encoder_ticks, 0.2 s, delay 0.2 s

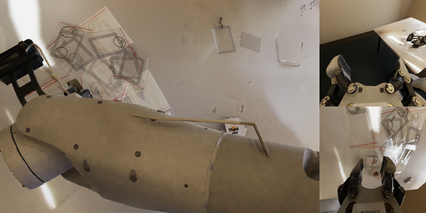R joints 33 -86 -50 -103 48 42 36, 433 -77 32, 37 -15 -92, 46 -83 32, 50. L joints 100 -57 -151 -122 0 -31 -81, 355 434 306, 88 -40 -26, -41 -91 1, 126. Camera 298 2 708, 18 -35 -92, -6 -94 35
2424,1075,1484,877,2594,2525,2454,50,3189,1404,328,662,2048,1699,1132,126

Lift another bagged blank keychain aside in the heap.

2431,1067,1472,877,2612,2512,2443,35,3189,1404,328,662,2048,1699,1132,126
